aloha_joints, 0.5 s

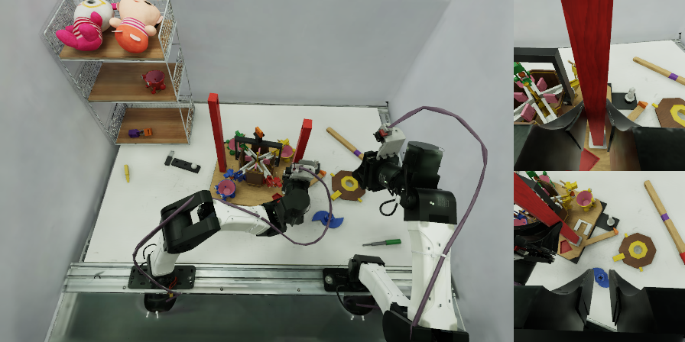R joints -5 52 72 -58 -22 -10, 232 -267 295, 77 30 -56, 31 -95 -8, 20. L joints -71 114 69 45 -64 0, 305 -107 191, 99 -12 0, -12 -99 -1, 22. Camera -160 31 953, 51 -2 -86, 1 -100 3
[-1.247, 1.998, 1.199, 0.788, -1.117, 0.004, 0.25, -0.094, 0.912, 1.251, -1.005, -0.385, -0.170, 0.23]

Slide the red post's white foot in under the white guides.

[-1.228, 2.020, 1.221, 0.794, -1.092, 0.004, 0.00, -0.094, 0.912, 1.251, -1.005, -0.385, -0.170, 0.23]
